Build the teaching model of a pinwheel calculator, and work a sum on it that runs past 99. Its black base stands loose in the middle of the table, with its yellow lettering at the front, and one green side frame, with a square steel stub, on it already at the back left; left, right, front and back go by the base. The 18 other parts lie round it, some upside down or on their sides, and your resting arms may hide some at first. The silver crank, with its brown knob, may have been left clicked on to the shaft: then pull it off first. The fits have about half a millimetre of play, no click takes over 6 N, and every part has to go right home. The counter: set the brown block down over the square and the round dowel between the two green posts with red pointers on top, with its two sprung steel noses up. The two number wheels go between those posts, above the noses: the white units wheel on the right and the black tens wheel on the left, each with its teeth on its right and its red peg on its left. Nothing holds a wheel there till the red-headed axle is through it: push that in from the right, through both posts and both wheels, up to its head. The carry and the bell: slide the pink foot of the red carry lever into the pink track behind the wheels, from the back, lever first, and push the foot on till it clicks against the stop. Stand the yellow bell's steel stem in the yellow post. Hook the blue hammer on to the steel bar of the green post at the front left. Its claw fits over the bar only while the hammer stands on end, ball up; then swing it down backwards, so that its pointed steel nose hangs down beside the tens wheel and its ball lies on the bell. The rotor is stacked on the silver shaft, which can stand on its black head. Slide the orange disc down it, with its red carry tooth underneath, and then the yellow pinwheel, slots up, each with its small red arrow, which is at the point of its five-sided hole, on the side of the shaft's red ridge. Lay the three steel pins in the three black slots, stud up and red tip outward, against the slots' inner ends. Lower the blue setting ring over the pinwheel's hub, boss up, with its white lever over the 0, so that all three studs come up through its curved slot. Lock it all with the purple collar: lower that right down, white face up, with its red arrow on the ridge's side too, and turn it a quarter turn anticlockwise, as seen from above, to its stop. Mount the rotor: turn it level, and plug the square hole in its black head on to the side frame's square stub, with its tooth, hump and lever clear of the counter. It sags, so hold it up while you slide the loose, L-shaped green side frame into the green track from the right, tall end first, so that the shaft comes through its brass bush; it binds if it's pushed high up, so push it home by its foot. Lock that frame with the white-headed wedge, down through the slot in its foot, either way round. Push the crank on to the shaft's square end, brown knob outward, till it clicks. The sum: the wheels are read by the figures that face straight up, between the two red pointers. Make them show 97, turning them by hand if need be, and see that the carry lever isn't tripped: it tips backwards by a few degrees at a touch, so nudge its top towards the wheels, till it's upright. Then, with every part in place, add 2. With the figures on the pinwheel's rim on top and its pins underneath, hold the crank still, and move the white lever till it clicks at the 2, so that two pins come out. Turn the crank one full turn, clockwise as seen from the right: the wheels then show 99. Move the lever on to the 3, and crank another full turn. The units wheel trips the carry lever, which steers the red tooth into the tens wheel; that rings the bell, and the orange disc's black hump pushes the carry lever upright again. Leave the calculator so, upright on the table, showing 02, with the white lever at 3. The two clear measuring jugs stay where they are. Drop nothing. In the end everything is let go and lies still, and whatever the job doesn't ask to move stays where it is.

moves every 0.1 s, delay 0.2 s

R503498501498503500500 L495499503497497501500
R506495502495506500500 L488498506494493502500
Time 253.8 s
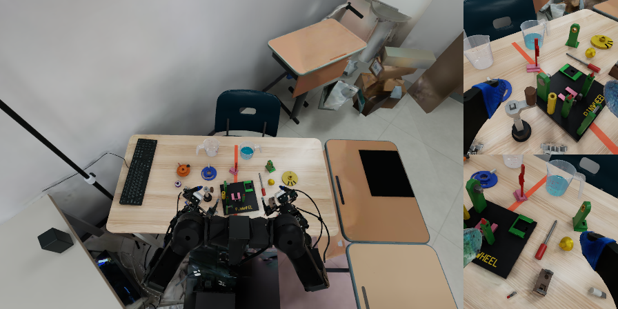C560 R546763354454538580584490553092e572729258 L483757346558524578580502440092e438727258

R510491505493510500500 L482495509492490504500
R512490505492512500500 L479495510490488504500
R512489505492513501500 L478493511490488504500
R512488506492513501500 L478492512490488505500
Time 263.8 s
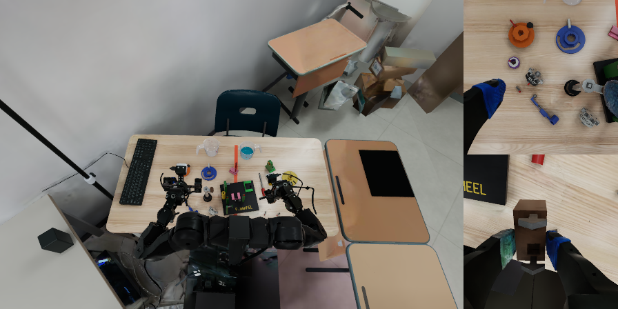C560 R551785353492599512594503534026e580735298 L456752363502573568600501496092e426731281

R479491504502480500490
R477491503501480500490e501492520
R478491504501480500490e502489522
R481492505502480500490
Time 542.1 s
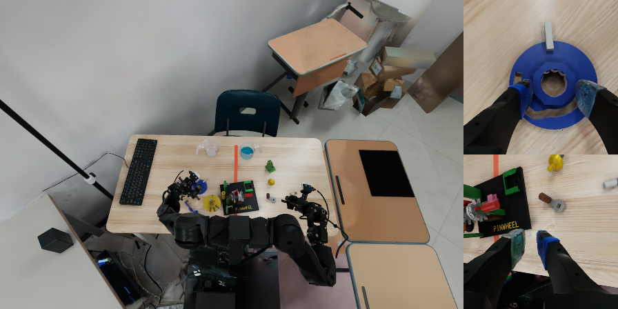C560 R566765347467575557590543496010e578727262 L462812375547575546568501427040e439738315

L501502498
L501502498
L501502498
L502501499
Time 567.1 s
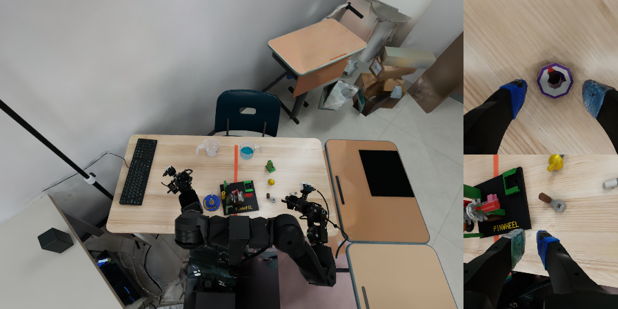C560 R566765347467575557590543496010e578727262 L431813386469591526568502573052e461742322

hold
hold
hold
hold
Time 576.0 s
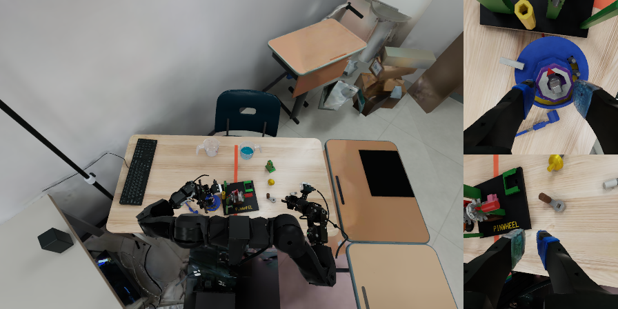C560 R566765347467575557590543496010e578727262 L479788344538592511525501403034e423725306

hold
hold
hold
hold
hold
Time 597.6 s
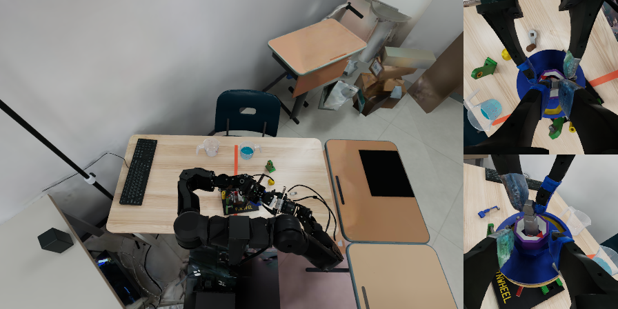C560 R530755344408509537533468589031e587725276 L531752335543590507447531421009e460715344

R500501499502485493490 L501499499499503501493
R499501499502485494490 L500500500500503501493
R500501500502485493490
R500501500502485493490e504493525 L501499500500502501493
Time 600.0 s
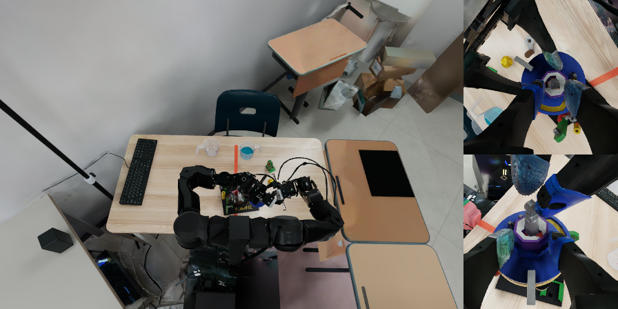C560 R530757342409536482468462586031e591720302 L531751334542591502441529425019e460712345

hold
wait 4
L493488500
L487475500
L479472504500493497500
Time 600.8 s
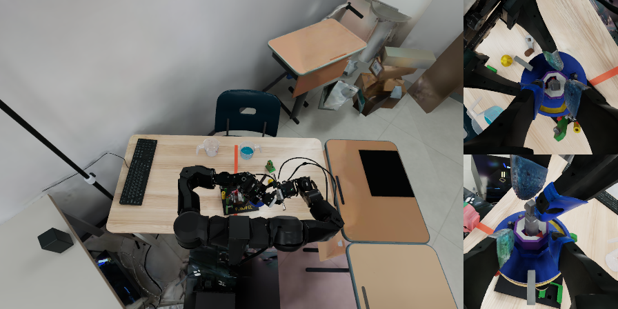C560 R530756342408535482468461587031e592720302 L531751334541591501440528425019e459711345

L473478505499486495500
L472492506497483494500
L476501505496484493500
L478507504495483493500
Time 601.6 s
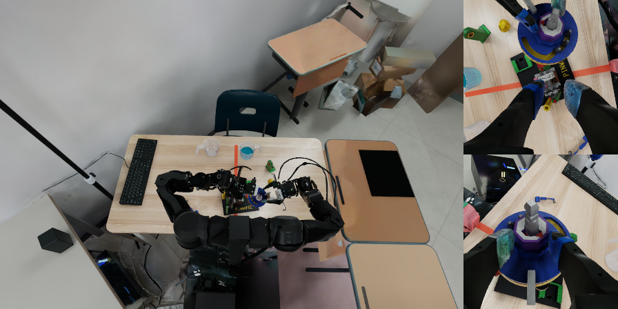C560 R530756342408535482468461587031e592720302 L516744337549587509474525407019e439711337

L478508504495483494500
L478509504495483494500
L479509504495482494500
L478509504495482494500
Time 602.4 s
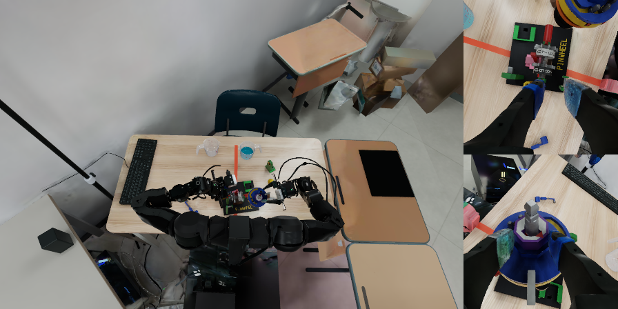C560 R530756342408535482468461587031e592720302 L502750342555580524527510404019e420712316

L479509503494483494500
L478509504495482494500
L477510505495481495500
L476510505494482495500
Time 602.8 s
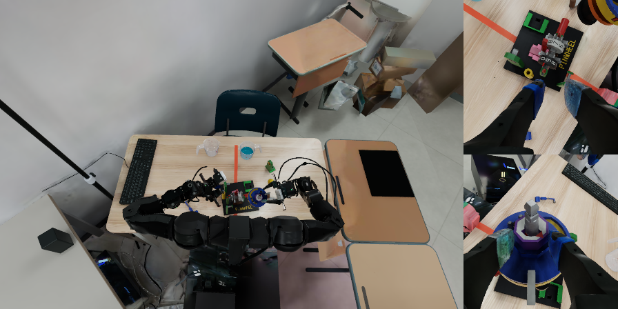C560 R530756342408535482468461587031e592720302 L494752346556576534553498415019e416708305

L477510505494482494500
L476510505494482495500
L477510504494482495500
L477510505495482495500
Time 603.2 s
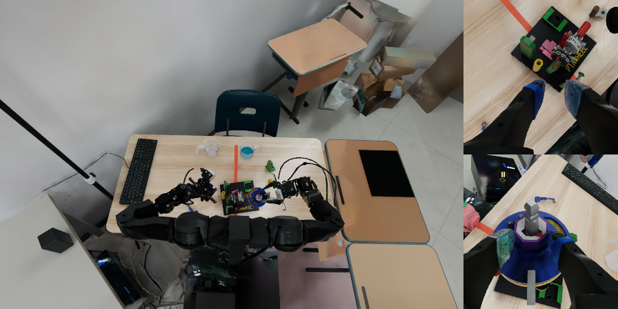C560 R530756342408535482468461587031e592720302 L486754350552574542573487433019e413703299

L476510505494482495500
L476510504494482494500
L477512506496483497500
L485507502496489497500
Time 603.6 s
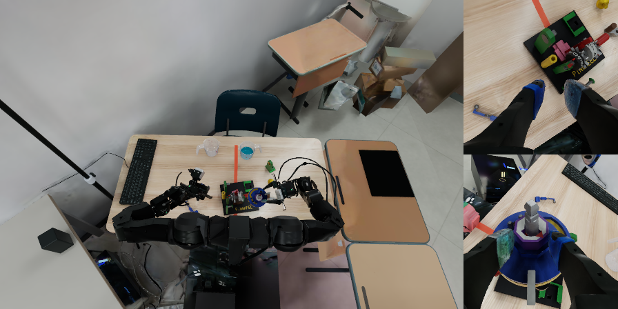C560 R530756342408535482468461587031e592720302 L478757354547573549586475455019e413700296

L485506501494487493500e504529474
L478508501492482491500e507536467
L463511499492476491500e511536457
L452513497491472492500e514532453
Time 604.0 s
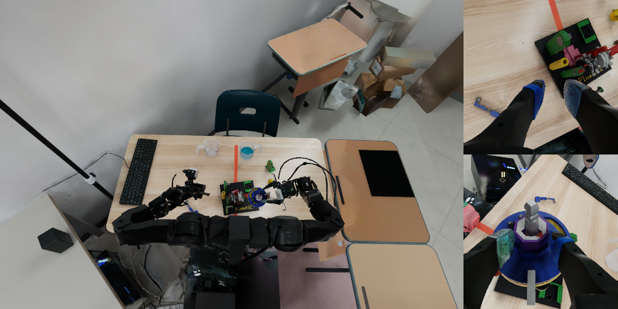C560 R530756342408535482468461587031e592720302 L474759356543574552590471467019e413703292

L457511495493478495500
L468507490497488498500
L481503487499497500500e513513473
L485502487e515516475
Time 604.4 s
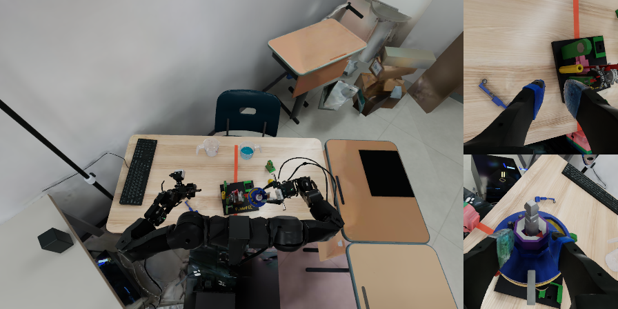C560 R530756342408535482468461587031e592720302 L462761358536574556592461493019e417713280

L488500491500497499500
L489500494
L491501494
L492501495e513515489
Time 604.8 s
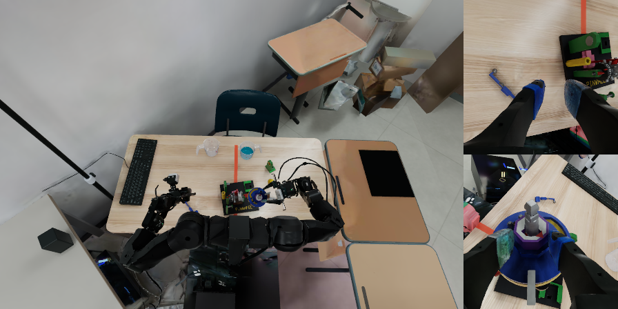C560 R530756342408535482468461587031e592720302 L457762353536575556592460495019e421717272

L493501494e515519489
L494498499
L493498498
L495499498
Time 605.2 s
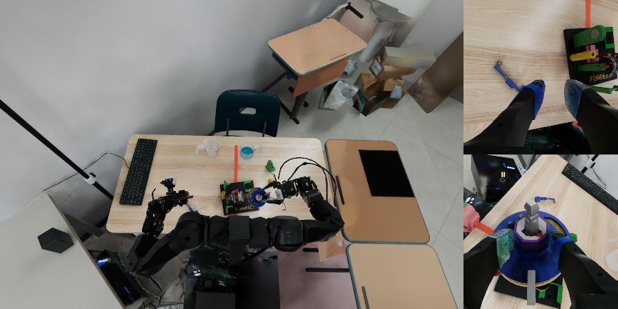C560 R530756342408535482468461587031e592720302 L455762350536575555591460496019e425721268

L497500499e508510497
Le507510498
L499498503
L499499502
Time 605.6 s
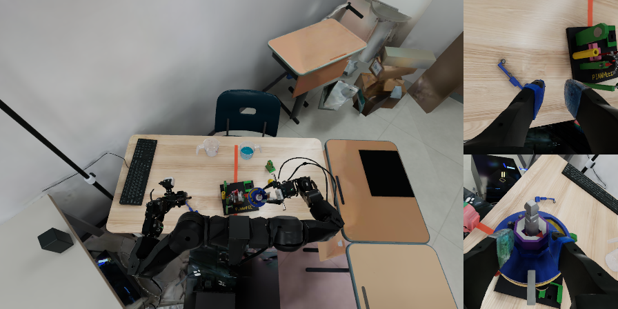C560 R530756342408535482468461587031e592720302 L453762349535575555592460496019e427722267

hold
hold
R501502500499504501490
R503505499499509501490
R507510498498514501490
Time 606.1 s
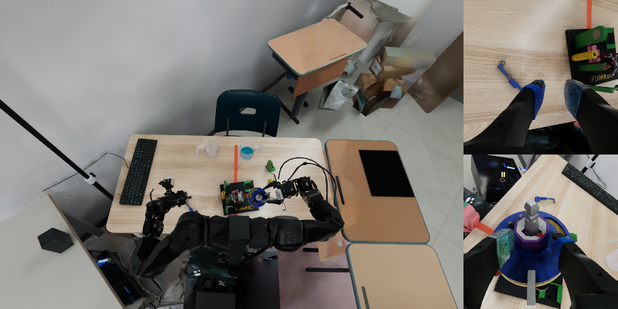C560 R530756342408534483469461587031e592720301 L453762350535575556592460496019e427723267

R508511497497517502490
R508511496496518502490e509484485
R508511496496518502490e509482488
R508512495496517501490
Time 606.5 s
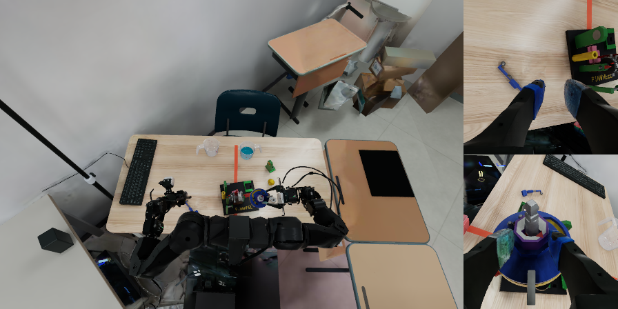C560 R532758342405531499487463592031e593719295 L453762350535575556592460496019e427723267

R507513493496517502490
R507511494496517502490
R508511496497517502490
R508511495497517502490
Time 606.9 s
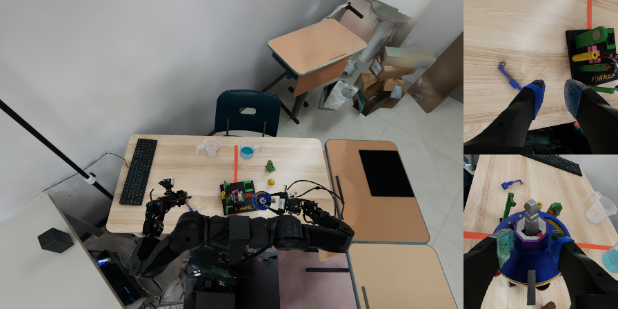C560 R536763341407527526517468593031e596712289 L453762350535575556592460496019e427723267

R508511495496517502490
R507511494496517502490
R507512494496517502490
R506512492496517502490
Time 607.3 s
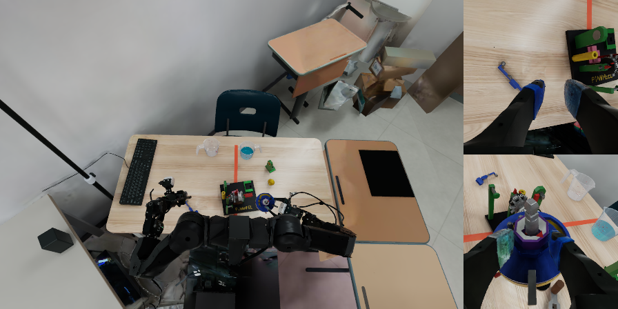C560 R540766341417525550543473586031e596710286 L453762350535575556592460496019e427723267

R505512492496517502490
R504511492496516503490
R504511493496516503490
R504511493496517503490
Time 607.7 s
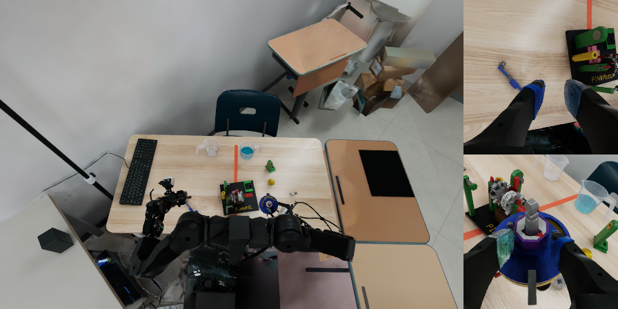C560 R545771340432525569566478572031e596711282 L453762350535575556592460496019e427723267

R503511492497517503490
R503511493497516503490
R504510493497516504490
R505510494497516503490
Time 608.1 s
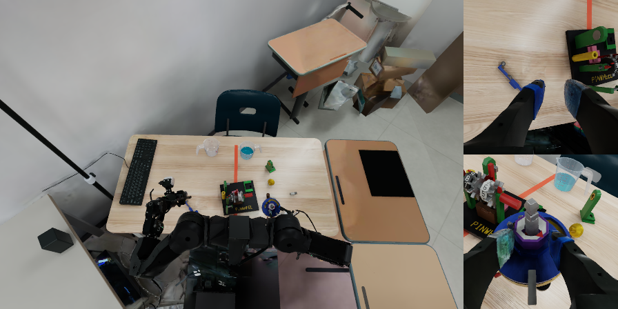C560 R548774339450526582582484555031e594714278 L453762350535575556592460496019e427723267

R504509494497516503490
R504508495498517503490e484513479
R503508495498517503490e482513477
R504509495497516503490
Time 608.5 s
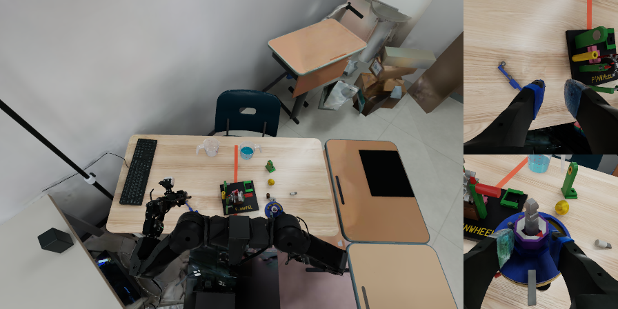C560 R553779337475530592595491529031e589719272 L453762350535575556592460496019e427723267

R504509495497516503490
R500504497499509501490
R499504497499507501490
R501505498499509502490e482507485
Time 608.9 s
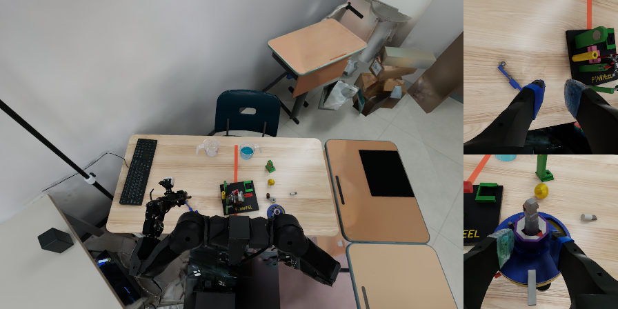C560 R556783336496533594600495506031e584723265 L453762350535575556592460496019e427723267

R501506497499510502490e479508483
R501506496499509501490
R500505497498508501490
R501505497498508501490
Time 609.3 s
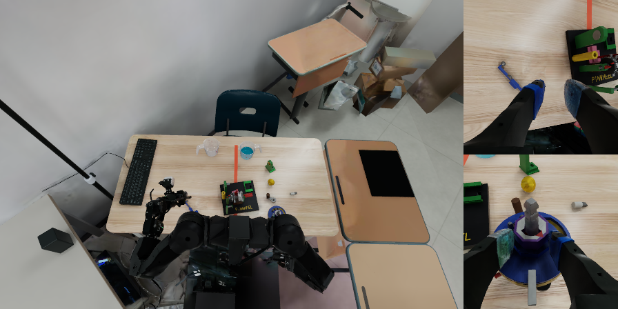C560 R559786334510535593599498490031e577726260 L453762350535575556592460496019e427723267

R500503498499506501490e482505489
R497500500e486503490
R496500500
R495499501
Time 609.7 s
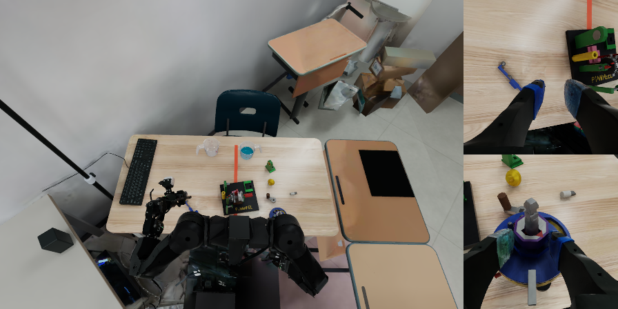C560 R561788333521538590597499477031e572728258 L453762350535575556592460496019e427723267

R495498501
R495498501
R496499501
R497500500
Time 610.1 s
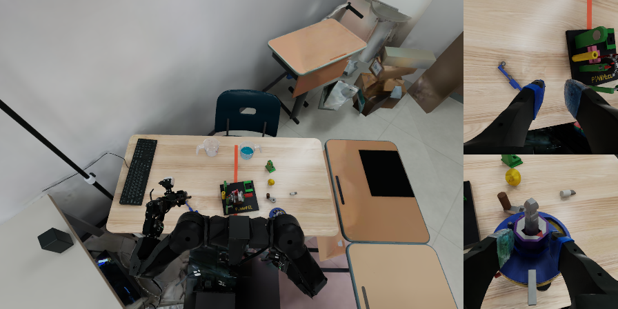C560 R560788333521538590597499478031e571728257 L453762350535575556592460496019e427723267

hold
hold
hold
hold
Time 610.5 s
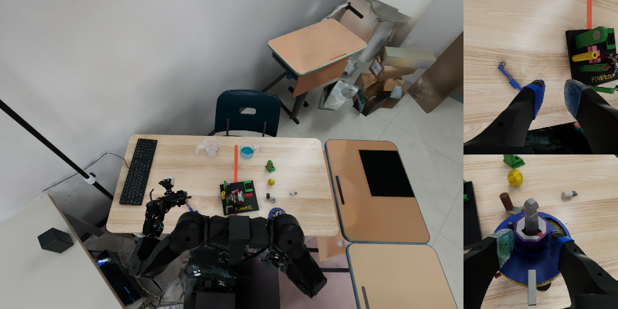C560 R560787333520538590598499479031e570729257 L453762350535575556592460496019e427723267

R499503500
R500506500
R500507501
R500506502502501500490e488506497
R500506502e487506497
R503504501
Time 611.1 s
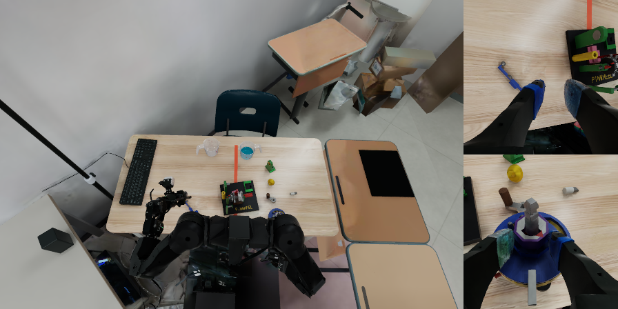C560 R559790333520538590598499479031e569730257 L453762350535575556592460496019e427723267

R504503501
R503502500
R503502500
R503502499
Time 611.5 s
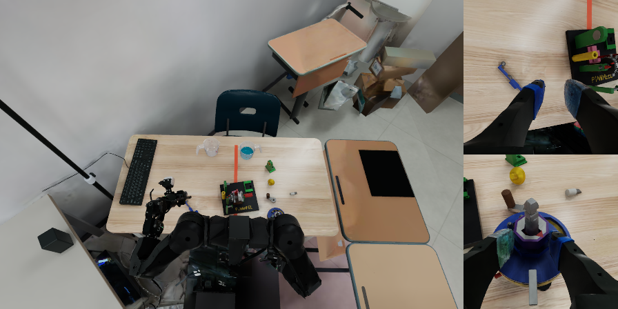C560 R559790334520536591598500479031e566731256 L453762350535575556592460496019e427723267

R503502499
R502502500
R502502500
R501501499
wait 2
R500501499499500500514
R500501499499500500512
R500500499500500500509
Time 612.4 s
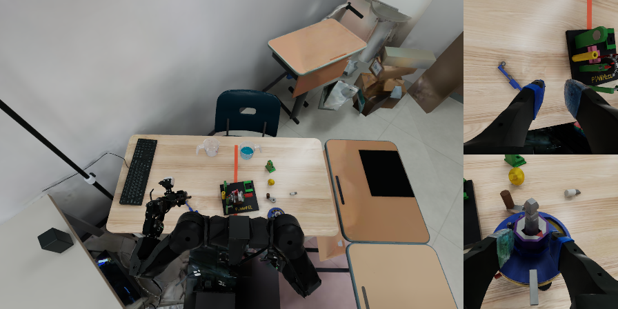C560 R559790334520536591598500479032e566731256 L453762350535575556592460496019e427723267

R500501499
hold
hold
hold
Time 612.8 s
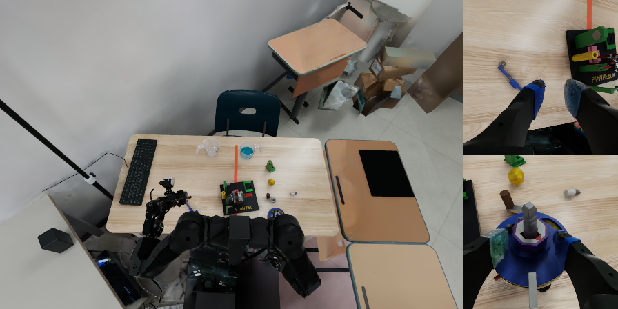C560 R559791334520536591598500479042e567731256 L453762350535575556592460496019e427723267

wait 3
R497496488499499500500
R494491476
R496490480497491498500
R498491491496484497500
R501493500496482496500e522482502
R500496503495482497500e520484504
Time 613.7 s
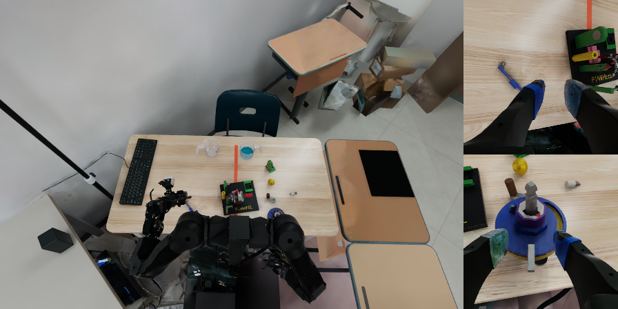C560 R558789326514539591599498486042e569725253 L453762350535575556592460496019e427723267

R503496505494483497500
R502495506495482496500
R501495505495482497500
R501497504494482497500
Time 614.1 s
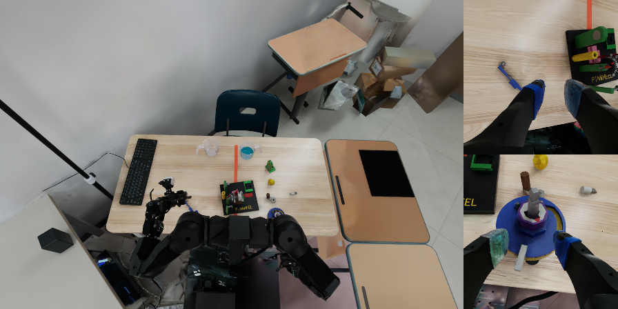C560 R559788327494547588599493511042e579719256 L453762350535575556592460496019e427723267

R501497504494482496500
R501496504495482497500
R501496504495482497500
R502497503494483496500
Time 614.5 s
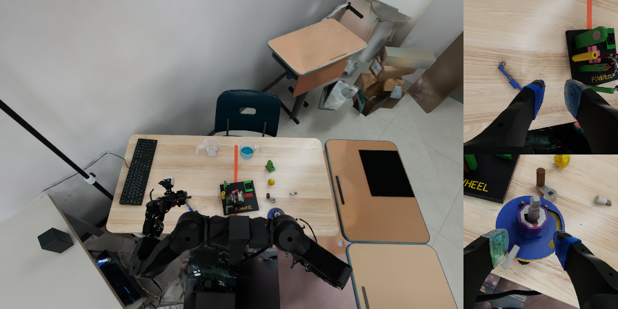C560 R559787329475555580593490536042e588712264 L453762350535575556592460496019e427723267

R501497503494483496500
R501498503494482497500
R502498503494482497500
R504497504495483496500
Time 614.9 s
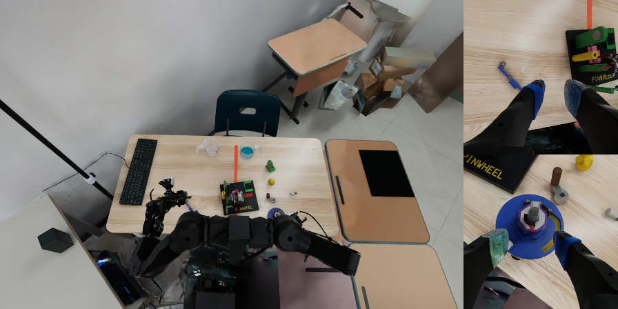C560 R560786329462562569583490555042e594706271 L453762350535575556592460496019e427723267

R504497504495483496500
R504498504494482496500
R504498505494482495500
R505498505495483495500
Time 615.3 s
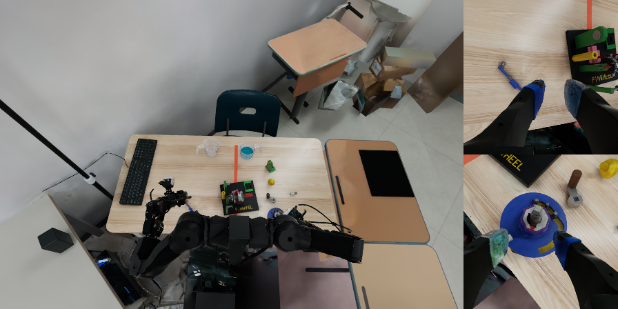C560 R560785330447569549564494577042e598701281 L453762350535575556592460496019e427723267

R505498504495482496500
R506498504495483496500
R506498505495484496500
R504499502494484496500
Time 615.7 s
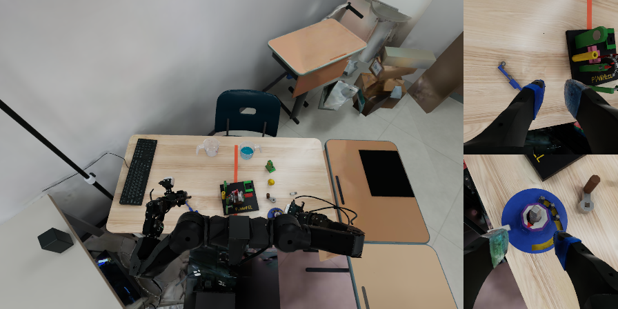C560 R561785330442575530544498590042e598700285 L453762350535575556592460496019e427723267

R503499503497491498500
R501500502
R500501498
hold
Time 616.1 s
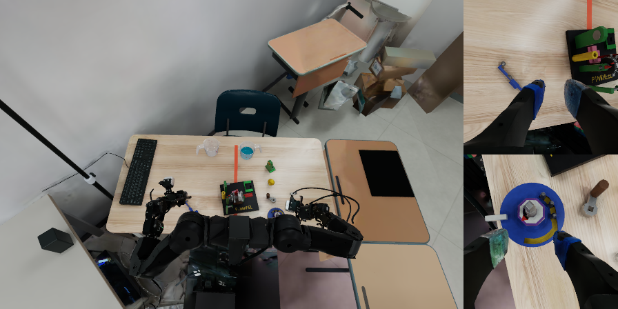C560 R562784332441580514526502597042e598704285 L453762350535575556592460496019e427723267

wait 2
R498503500
R496505500
R495506501
R497507501e500501505
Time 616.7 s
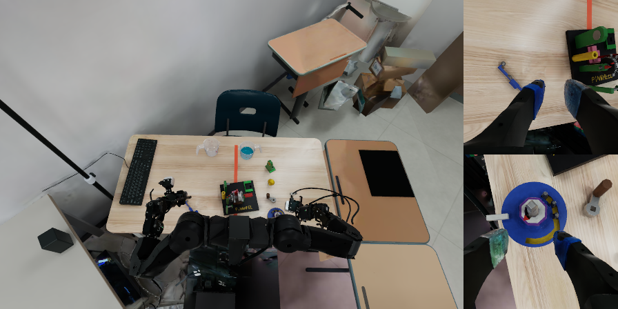C560 R562785331440579513525502597042e598705284 L453762350535575556592460496019e427723267

R497507501e501500507
R499506501500501498500
R498505503
R496505502
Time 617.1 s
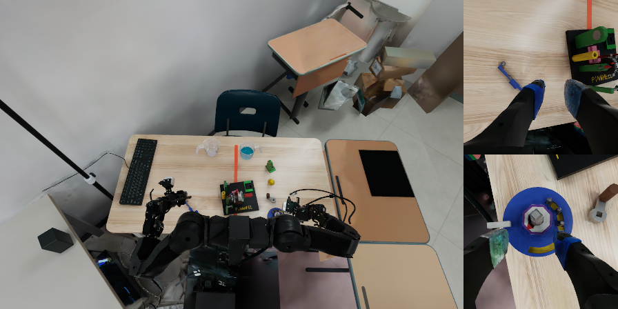C560 R560787331440579512525503597042e597707285 L453762350535575556592460496019e427723267

R495506503
R496506502
R496507501e500501506
R497506501e501499508
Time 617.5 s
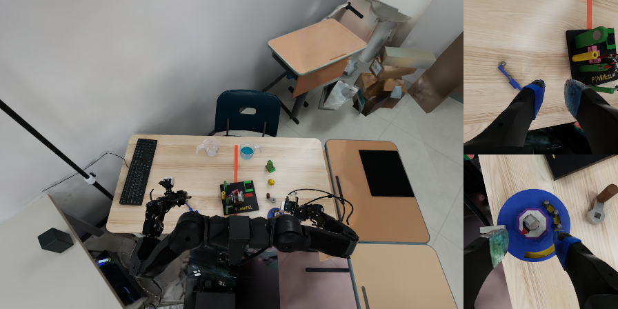C560 R558789332441579514526502597042e597709285 L453762350535575556592460496019e427723267

R499505502
R500505503
R498506502
R497506502
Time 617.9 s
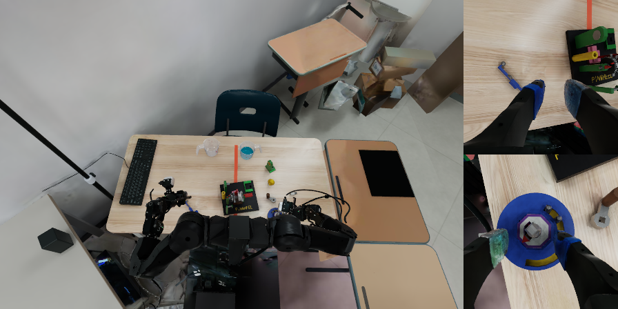C560 R556791332441579513525503597042e596711287 L453762350535575556592460496019e427723267

R500504502
R501502502e501498504
Re501497504
R502500501
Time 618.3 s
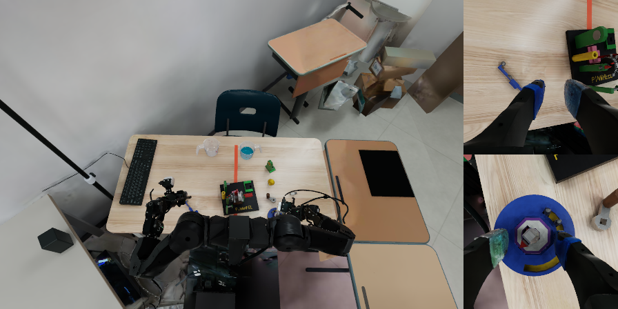C560 R555793333441579513526503597042e596712287 L453762350535575556592460496019e427723267

R503500501
R502500501
hold
hold
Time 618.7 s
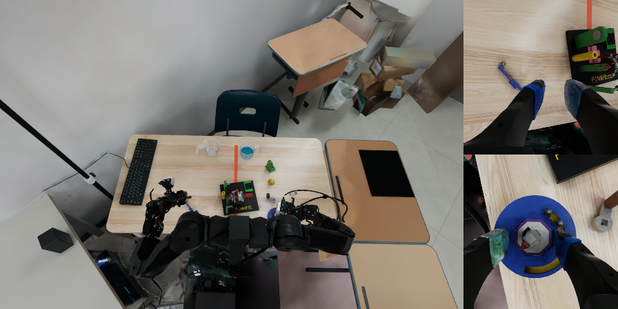C560 R555793333441580513525503597042e596712288 L453762350535575556592460496019e427723267

hold
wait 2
R500500500500500500460
R500500500500500500460
R500500499500500500469
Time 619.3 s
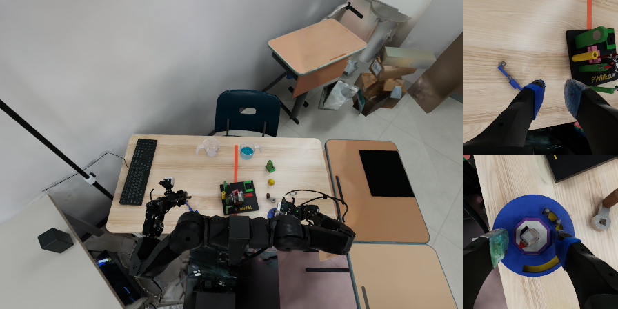C560 R555793333441580514526502597037e596712288 L453762350535575556592460496019e427723267

R500500499500500500469
R500500500500500500469
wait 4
R500488502
R500476504501501500490
R500474519505505500490
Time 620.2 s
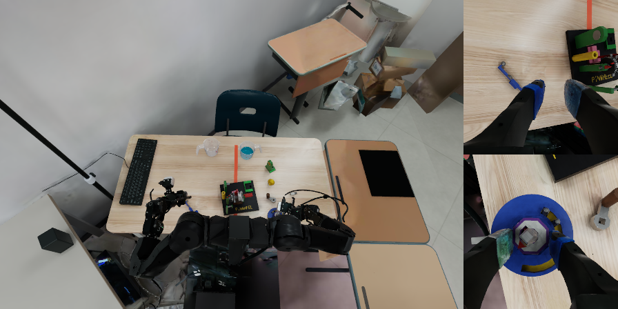C560 R556793333442580514526503596032e596711288 L453762350535575556592460496019e427723267

R498477535510508500490
R500481538510508500490
R502483538510508499490
R502484540510510499490
